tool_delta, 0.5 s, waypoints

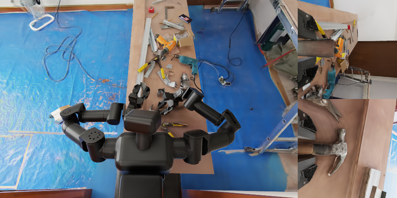R 57 1166 507, -62 77 -16, -24 0 97, 36. L -60 972 598, 31 17 93, 95 0 -32, 36. Camera 1182, -2 89 46, 100 2 0

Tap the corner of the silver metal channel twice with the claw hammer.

R501500504499501500464 L500500500500500500464
